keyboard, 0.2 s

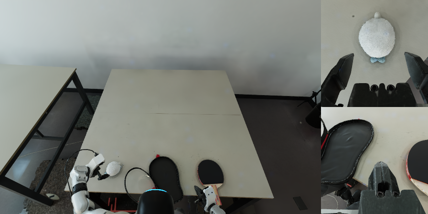R 185 966 272, -46 33 82, 88 7 47, 0. L -333 953 367, 48 79 38, 64 -2 -77, 83. Camera 1034, -1 74 67, 100 1 0

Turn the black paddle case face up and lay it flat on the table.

R> a7 f4 w22 k1 q3 l4
